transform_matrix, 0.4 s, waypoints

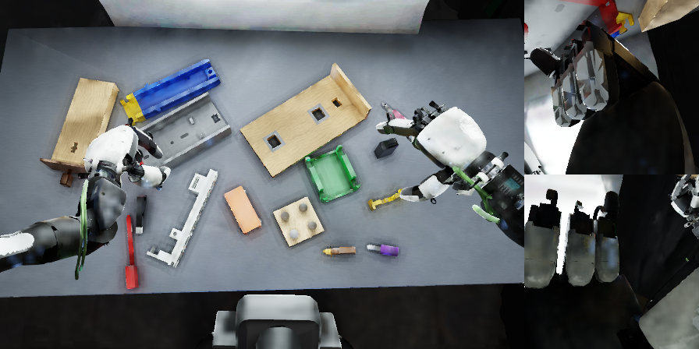R 412 -218 122, -8 80 -59, -90 -32 -31, 100, tips 33 135 69, 34 8 81, 25 72 4, 39 72 -9, 54 69 -26. L 430 224 50, 30 -82 -49, 92 39 -9, 24, tips 30 -93 68, 31 -46 69, 17 -69 6, 32 -69 -7, 46 -70 -20. Camera 155 8 867, 29 2 -96, 0 -100 -2
right matrix: 0.433 -0.898 -0.082 0.412 -0.505 -0.317 0.803 -0.218 -0.746 -0.306 -0.591 0.122; gripper: 0.100; thumb: 0.033 0.135 0.069; index: 0.034 0.008 0.081; middle: 0.025 0.072 0.004; ring: 0.039 0.072 -0.009; little: 0.054 0.069 -0.026
left matrix: -0.263 0.918 0.297 0.430 0.425 0.387 -0.818 0.224 -0.866 -0.089 -0.492 0.050; gripper: 0.024; thumb: 0.030 -0.093 0.068; index: 0.031 -0.046 0.069; middle: 0.017 -0.069 0.006; ring: 0.032 -0.069 -0.007; little: 0.046 -0.070 -0.020

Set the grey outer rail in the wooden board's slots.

left matrix: -0.262 0.919 0.295 0.430 0.425 0.384 -0.820 0.224 -0.866 -0.090 -0.491 0.025; gripper: 0.021; thumb: 0.030 -0.094 0.068; index: 0.031 -0.045 0.069
